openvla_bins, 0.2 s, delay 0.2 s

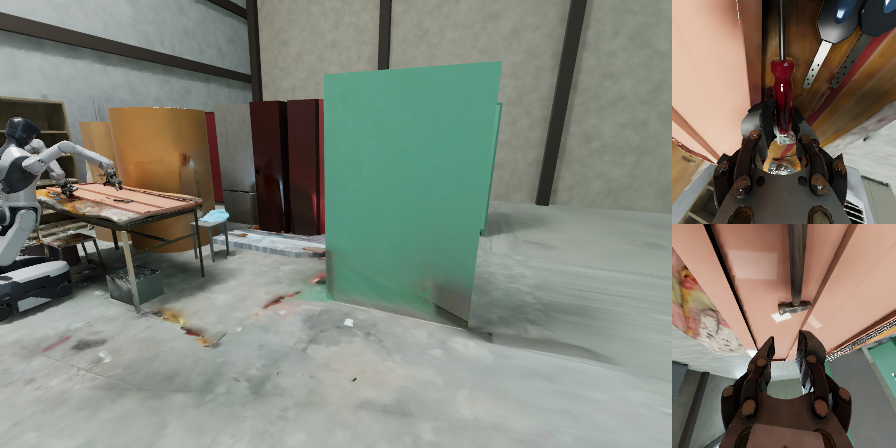R -2068 -328 3037, 32 92 23, 38 -35 86, 31. L -2700 -272 3229, 5 83 55, -30 54 -79, 20. Camera 657, 0 -96 -28

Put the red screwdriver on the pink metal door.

128 128 128 128 128 128 67 127 117 125 129 127 127 0
